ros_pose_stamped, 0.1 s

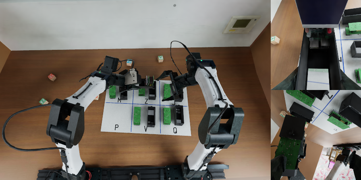R 356 -137 189, 3 76 -64, -90 -25 -35, 94. L 413 -26 140, 16 -79 -59, -97 -3 -23, 41. Camera -6 -3 899, 45 -2 -89, -3 -100 0
right_pose: {position: {x: 0.3557, y: -0.1371, z: 0.1888}, orientation: {x: -0.763, y: 0.491, z: 0.213, w: 0.364}}
right_gripper: {position: 0.0935}
left_pose: {position: {x: 0.4133, y: -0.0262, z: 0.1397}, orientation: {x: 0.604, y: -0.656, z: 0.387, w: 0.234}}
left_gripper: {position: 0.0406}

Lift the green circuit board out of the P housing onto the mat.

right_pose: {position: {x: 0.3839, y: -0.1333, z: 0.2198}, orientation: {x: -0.653, y: 0.506, z: 0.315, w: 0.467}}
right_gripper: {position: 0.0939}
left_pose: {position: {x: 0.4030, y: -0.0303, z: 0.1544}, orientation: {x: 0.588, y: -0.663, z: 0.401, w: 0.232}}
left_gripper: {position: 0.0258}
